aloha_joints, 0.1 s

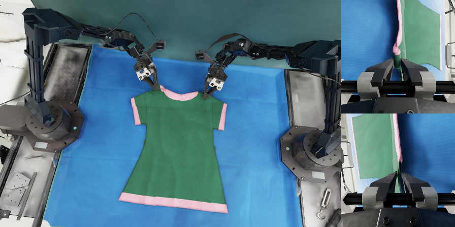R joints -46 35 5 47 74 -61, 189 -87 33, -65 36 -67, 71 -1 -70, 9. L joints 54 29 19 -59 68 76, 203 114 46, -56 -57 -59, -72 0 69, 11. Camera -258 20 852, 40 3 -92, 11 -99 2
[0.942, 0.505, 0.340, -1.027, 1.191, 1.320, 0.16, -0.805, 0.617, 0.096, 0.826, 1.293, -1.066, 0.14]

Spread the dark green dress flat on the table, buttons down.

[0.950, 0.519, 0.339, -1.025, 1.195, 1.329, 0.00, -0.823, 0.631, 0.081, 0.830, 1.300, -1.079, 0.00]
